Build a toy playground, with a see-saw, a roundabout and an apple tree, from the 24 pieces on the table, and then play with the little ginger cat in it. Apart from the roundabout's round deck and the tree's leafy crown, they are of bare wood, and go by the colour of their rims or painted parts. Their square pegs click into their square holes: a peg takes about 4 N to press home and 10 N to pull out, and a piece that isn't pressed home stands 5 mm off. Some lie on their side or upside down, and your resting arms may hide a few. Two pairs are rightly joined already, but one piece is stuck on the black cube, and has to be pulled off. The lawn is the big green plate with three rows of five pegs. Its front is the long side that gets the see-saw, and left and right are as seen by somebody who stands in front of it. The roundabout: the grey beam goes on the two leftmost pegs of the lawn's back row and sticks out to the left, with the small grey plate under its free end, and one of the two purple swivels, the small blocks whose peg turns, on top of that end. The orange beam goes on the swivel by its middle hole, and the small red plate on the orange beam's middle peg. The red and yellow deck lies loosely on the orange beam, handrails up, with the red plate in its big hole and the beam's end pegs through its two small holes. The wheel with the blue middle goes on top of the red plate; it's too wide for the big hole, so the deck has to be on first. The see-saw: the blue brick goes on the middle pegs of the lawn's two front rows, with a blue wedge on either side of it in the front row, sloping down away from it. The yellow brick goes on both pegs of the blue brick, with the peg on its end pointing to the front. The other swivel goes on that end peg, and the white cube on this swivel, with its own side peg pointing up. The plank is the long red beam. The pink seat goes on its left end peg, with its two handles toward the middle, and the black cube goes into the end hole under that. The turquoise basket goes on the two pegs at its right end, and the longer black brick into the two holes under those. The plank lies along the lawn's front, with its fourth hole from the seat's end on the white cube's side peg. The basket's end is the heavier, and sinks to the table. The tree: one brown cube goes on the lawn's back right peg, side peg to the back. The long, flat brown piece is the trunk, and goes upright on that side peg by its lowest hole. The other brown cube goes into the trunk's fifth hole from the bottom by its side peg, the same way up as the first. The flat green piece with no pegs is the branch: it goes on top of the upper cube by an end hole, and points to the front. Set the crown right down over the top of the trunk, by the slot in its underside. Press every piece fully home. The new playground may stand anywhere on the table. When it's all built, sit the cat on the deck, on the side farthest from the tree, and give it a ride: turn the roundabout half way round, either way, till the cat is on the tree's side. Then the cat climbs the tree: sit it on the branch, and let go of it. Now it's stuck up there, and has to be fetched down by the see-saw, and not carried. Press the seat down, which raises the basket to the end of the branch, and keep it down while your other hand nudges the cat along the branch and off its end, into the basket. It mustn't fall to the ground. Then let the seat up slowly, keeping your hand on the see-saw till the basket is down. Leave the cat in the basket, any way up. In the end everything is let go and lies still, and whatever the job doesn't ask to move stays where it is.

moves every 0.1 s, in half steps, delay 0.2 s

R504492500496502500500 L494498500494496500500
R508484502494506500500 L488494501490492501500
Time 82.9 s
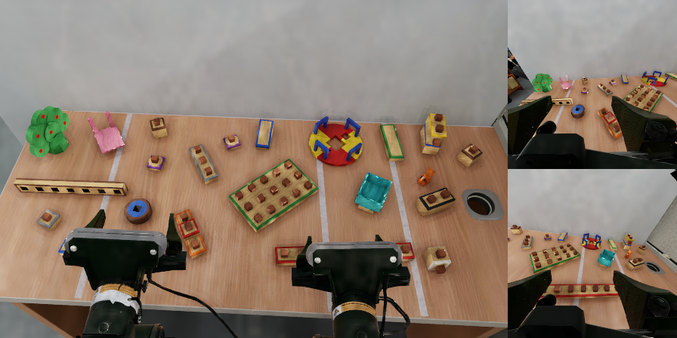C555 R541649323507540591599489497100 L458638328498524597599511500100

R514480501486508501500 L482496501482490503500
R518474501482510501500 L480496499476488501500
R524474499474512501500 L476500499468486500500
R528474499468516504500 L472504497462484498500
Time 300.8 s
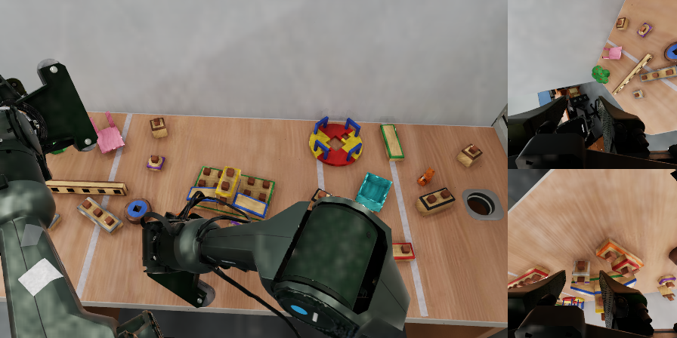C555 R490665331525587543414499552053 L419606353460558571528582449053

R503488512483502513500
R499488510485500513500
R499488510485500513500
R499488512485500515500
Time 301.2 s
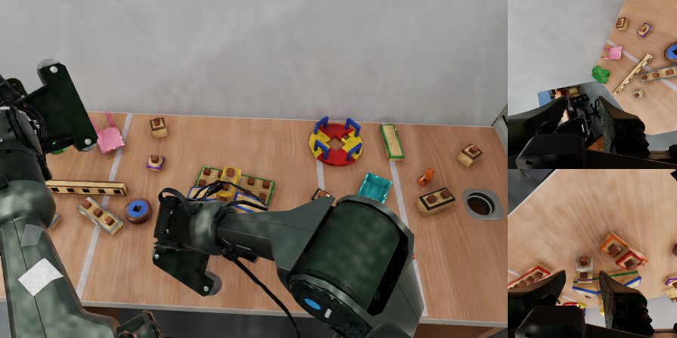C555 R492665333521592534415500553053 L419606353460558571528582449053

R497488510489500513500
R496488508489500511500
R496488508489500513500
R494488506491500511500
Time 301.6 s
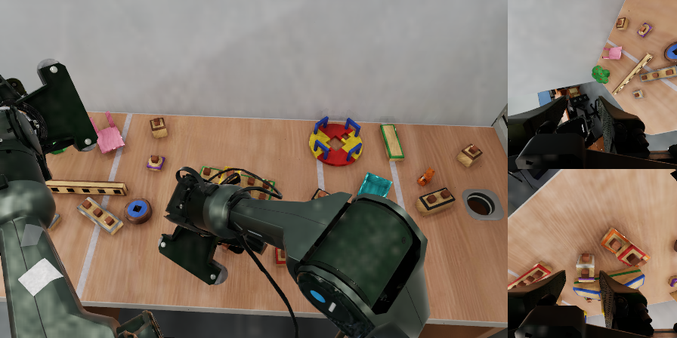C555 R494664335517595526416500554053 L419606353460558571528582449053

R492490504496500506500
R490490503
R490490503
R490490503
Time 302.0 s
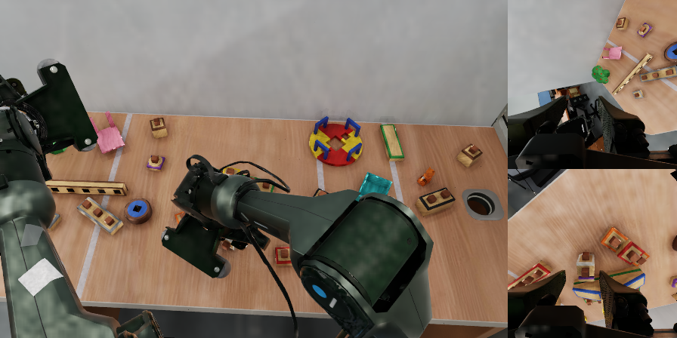C555 R494664335514596522416500554053 L419606353460558571528582449053

R492490502
R494492500
R496496500
hold
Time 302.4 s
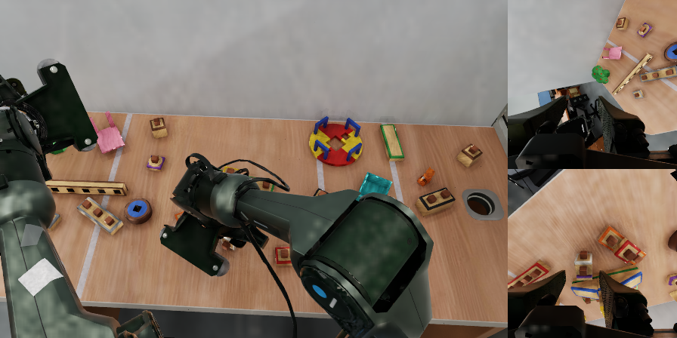C555 R493663336513596523416498554053 L419606353460558571528582449053

hold
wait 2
R506516502498498500500
R508528506498496500500
R510534507498494498500
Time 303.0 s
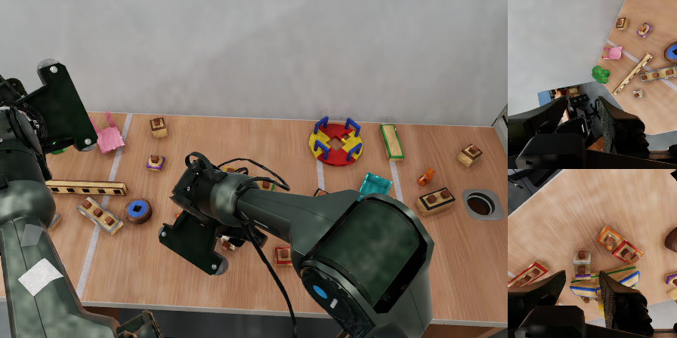C555 R493663336512596523415498553053 L419606353460558571528582449053

R510538505
R510538503
R512534503
R512532503
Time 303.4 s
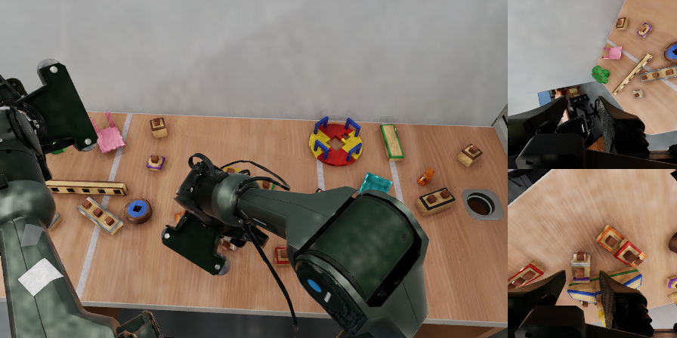C555 R493666337511597523414498552053 L419606353460558571528582449053

R512528503
R512528503
R514528505
R514526503
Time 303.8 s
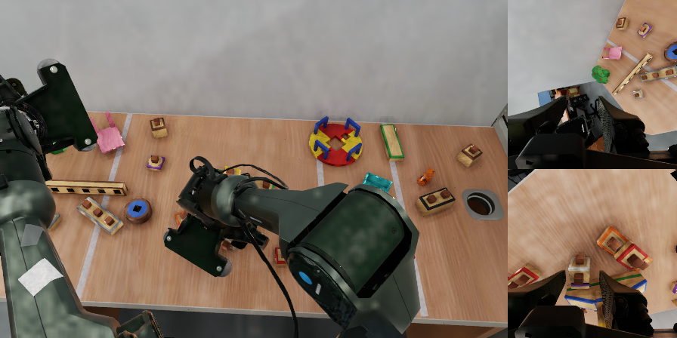C555 R493669337511597523414498551053 L419606353460558571528582449053

R512520501
R512516499
R512514499498502498460
R512514499498502498460
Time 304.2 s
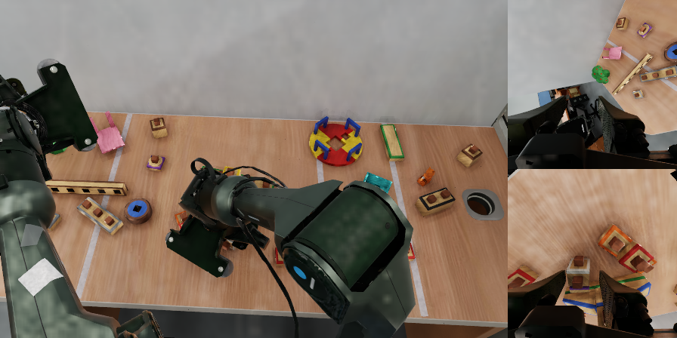C555 R493671338511597523414498551053 L419606353460558571528582449053

R512514499498502496460
R510512497498500496470
R508512498498500498470
R508512498498500498470
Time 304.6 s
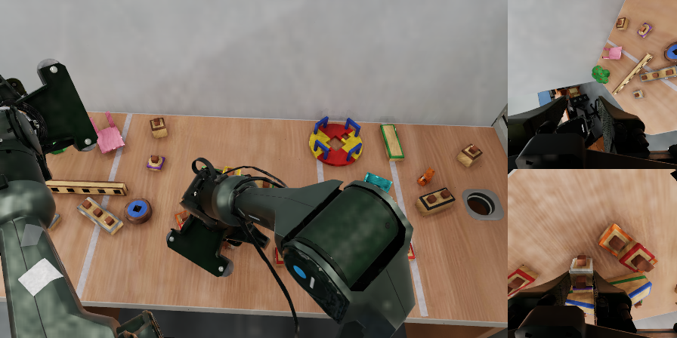C555 R493671338511597523414498551031 L419606353460558571528582449053

R508510498
R508510498
R508510498
R508510498
R508510498
R508510498
R508510498
R508510498
R508510498
R508510498
R508510498
R508510498
R508510498
R508492498 L500480504498500500540
R508476496 L500458508496502500540
R507468488498498498490 L503458512492506498533
R501460482500494498490 L509472514486512499513
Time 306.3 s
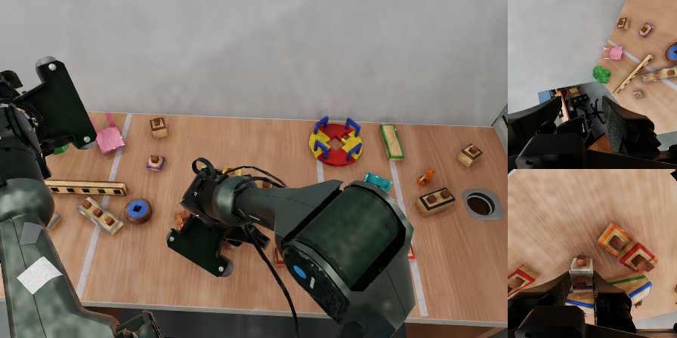C555 R494671338511597523414498551031 L418603354460557572528582450086

R493458480500492502490 L517496523480518497500
R489460477500490502490 L526510531478522493500
R483460475500486504490 L538532542473528489500
R481460473500484504490 L549546548469532488500
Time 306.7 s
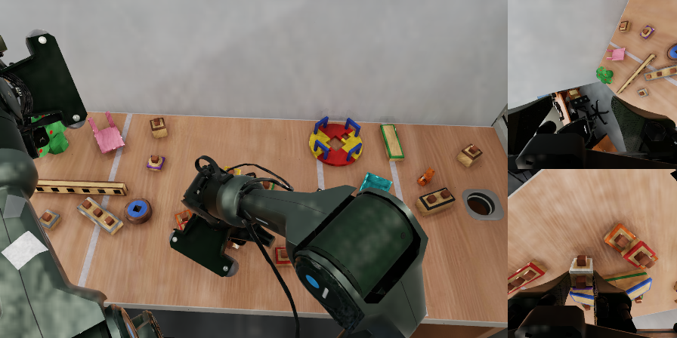C555 R495667336512597523413499549031 L419598357465562570526578443099

R478458471500480504490 L557560547467534488500
R476458469500478504490 L560566543467534488500
R479464473500482504490 L550554529475526489500
R477468479500482504490 L549554523475524489500
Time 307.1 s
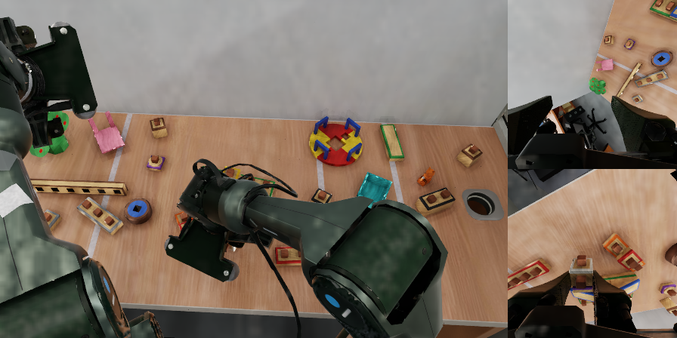C555 R493662333509597524408499540031 L425606366481575564520566428099

R473470485500482504490 L555558523475526489500
R473470489500484504490 L553556519477524489500
R472472499500486504490 L559560515475526489500
R472476507500488506490 L563562513475526489500
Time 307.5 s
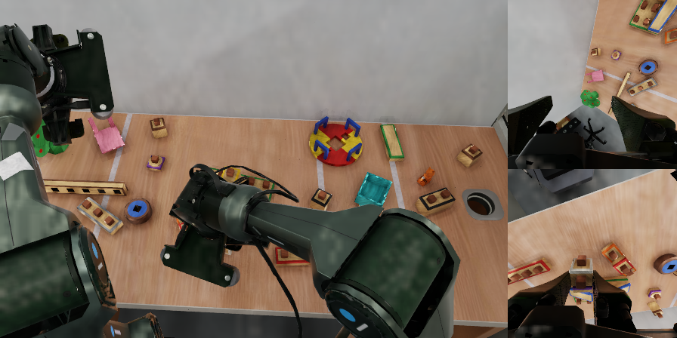C555 R491660330507597524405499532031 L432615371493583556515556419099

R474480509500490506490 L561560511476524491500
R475488515500492504490 L562564507475524489500
R475494523500494504490 L564566503473524489500
R476496529500494504490 L564564499473526489500
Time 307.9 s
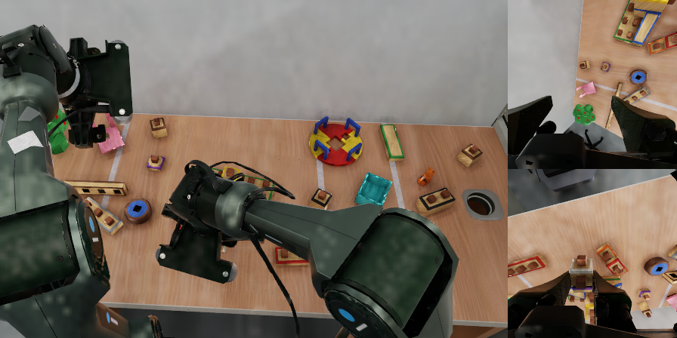C555 R488659331505597524404499526031 L440625374503589546508546411099

R479492521500496504490 L568566492474526491500
R481488513502498506490 L569566488474526491500
R484486505502498506490 L569566486474524491500
R484486503502498506490 L569572478470524492500
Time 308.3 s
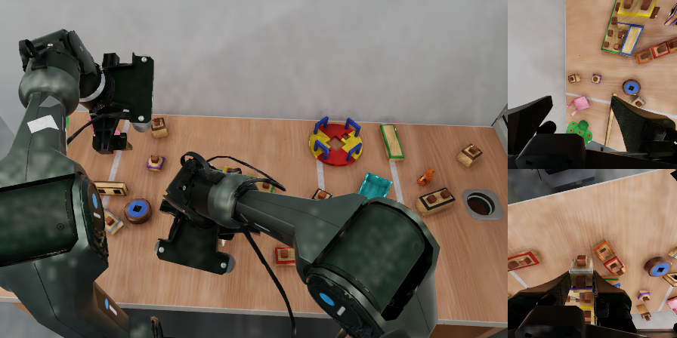C555 R487660334506597524403500525031 L450635375512593534499535406099

R486486503 L569574474468524492500
R486486503 L559560473474520491500
R488488503 L551552471476518493500
R492490500 L546546470478518495500
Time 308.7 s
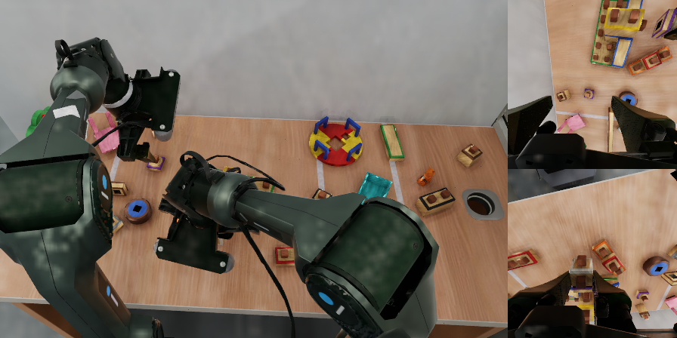C555 R487660335505597524403499524031 L459646375519596520491522403099

R496494498 L544544470478516495500
R498496498 L542542468480516495500
R498496500 L538536468482514495500
L534534468482514497500
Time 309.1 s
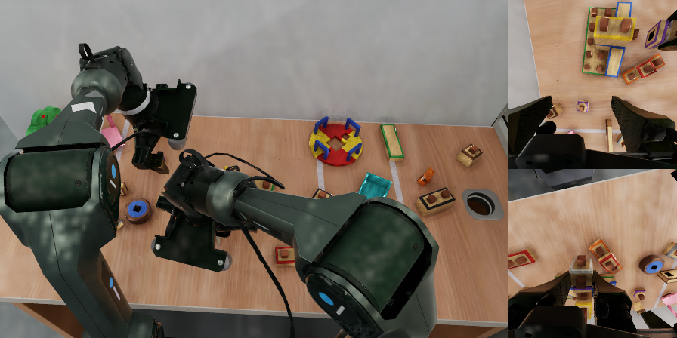C555 R486659335504597524403498524031 L465652373522597511486514402099

L532532468482512497500
L530530468482512497500
L528528468482512497500
L526526469484512497500
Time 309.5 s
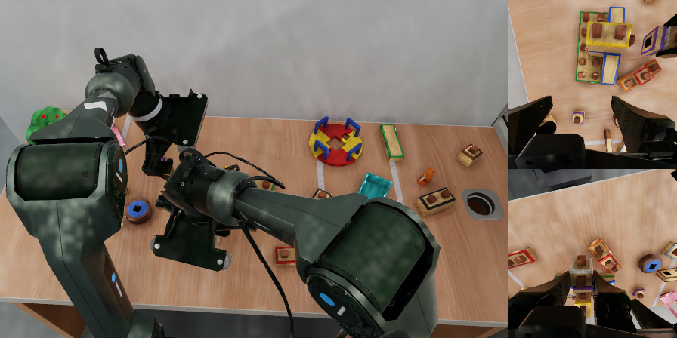C555 R485659335503597525403497524031 L469657371523597504482509402099

L524522471486510497500
L521520471486510499500
L519518473486510499500
L519518473486510499500
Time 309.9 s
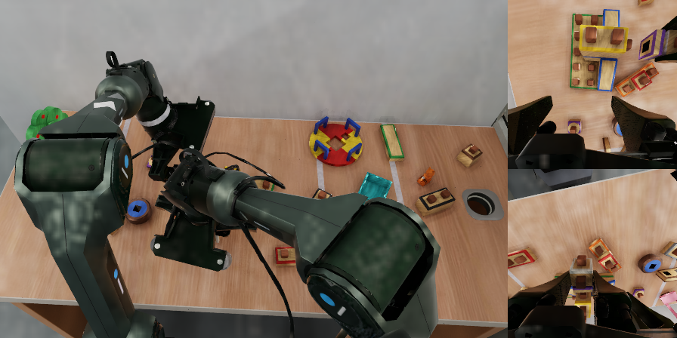C555 R485659335503597525403497524031 L471660369524597499479505402099

L517518473486508499500
L515514475488508499500
L511508475490506499500
L509504478492506498500
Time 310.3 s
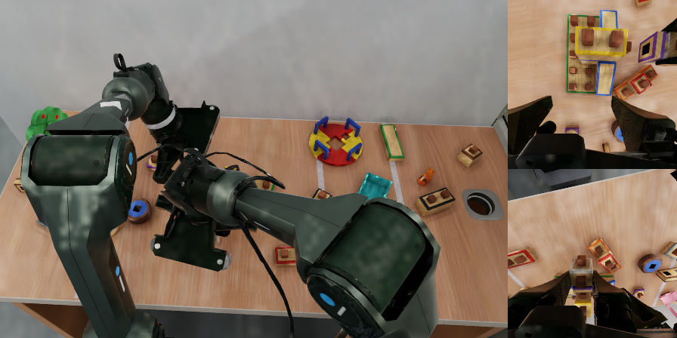C555 R485659335503597525403497524031 L473663368524597496478501403099

L509504478492506498500
L509502480492506498500
L509502480494506498500
L507502482494506498500
L503502488
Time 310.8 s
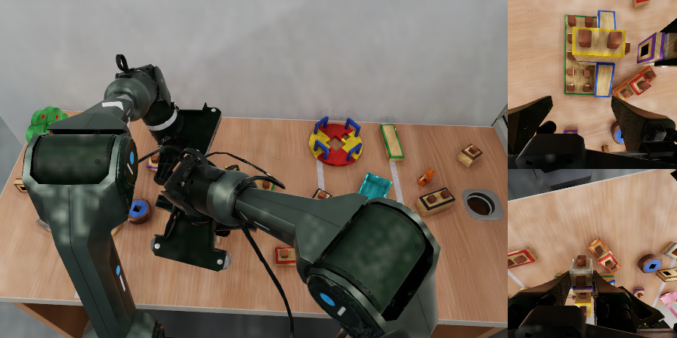C555 R485659335503597525403497524031 L474663367524597494477499403099

L502498496
hold
hold
hold
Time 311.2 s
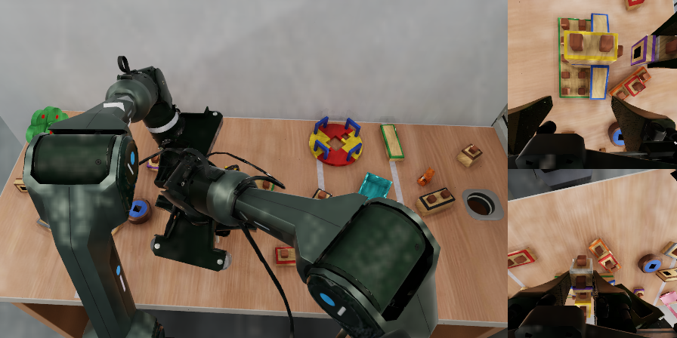C555 R485659335503597525403497524031 L474663365524597491475498403099

hold
L504514504
L508528504
L508532504502502498500
L508534506
L506532506
L504528506
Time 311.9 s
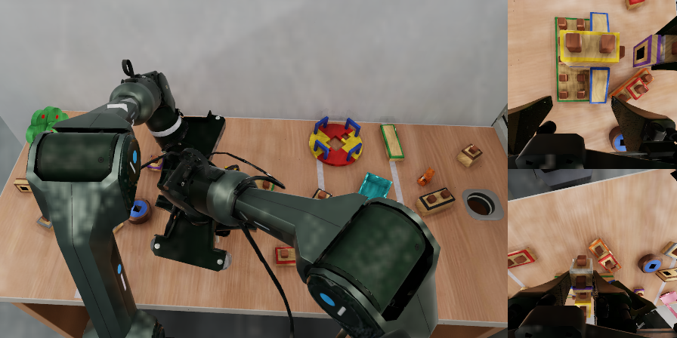C555 R485659335503597525403497524031 L475667365525596490473497404099

L504526504
L502522504
L502522504
L502522504
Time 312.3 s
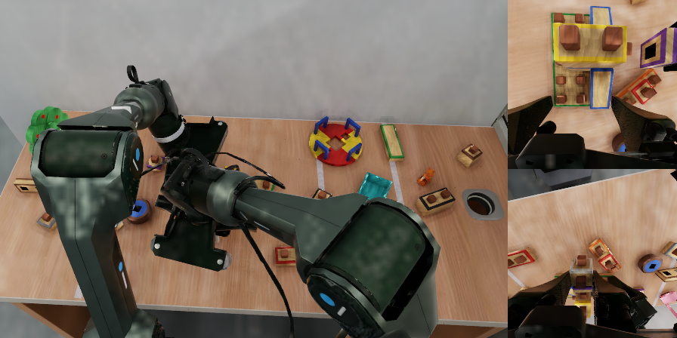C555 R485659335503597525403497524031 L476670365526596491473498404099

L502520504
L500518504
L500516502
L502516502500498502460
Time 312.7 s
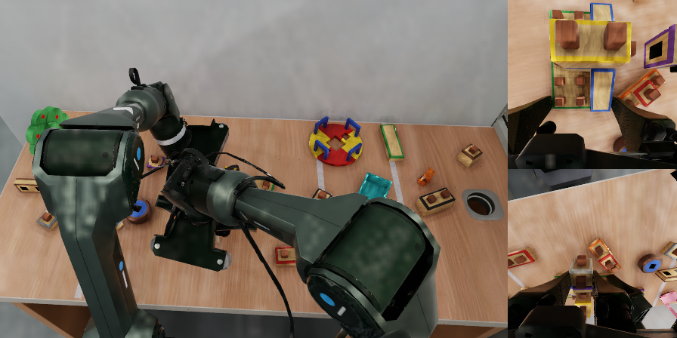C555 R485659335503597525403497524031 L477671365526596491473498404099

L502516502500498502460
L500500500500500500460
L500500500500500500460
L500502500500500500460
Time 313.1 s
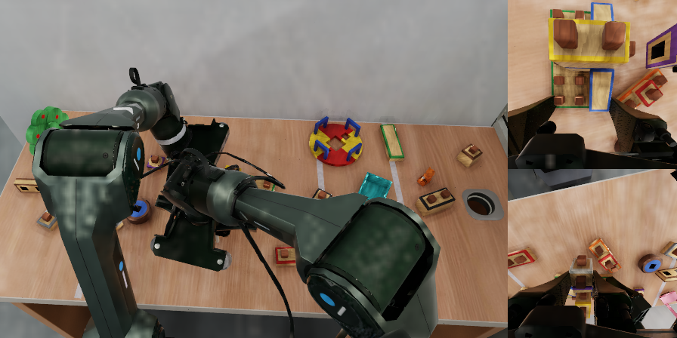C555 R485659335503597525403497524031 L477671365526596492473499404086

hold
R502500506500502500490
R505500512
R505502516500504498490
R507504518
R509506520500506496490
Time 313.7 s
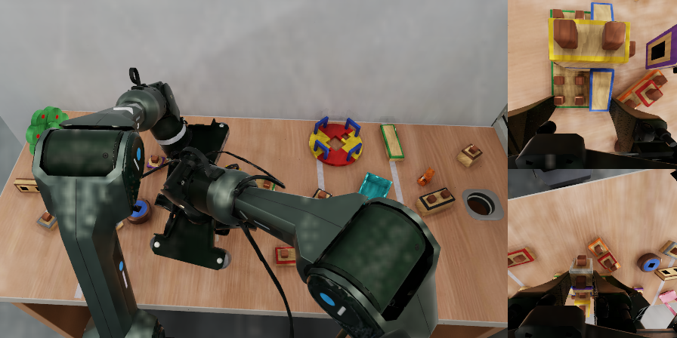C555 R485658336503597525403496524031 L477671365526596492473499404086

R509508518498504496490
R509508512
R508508508
R508508502
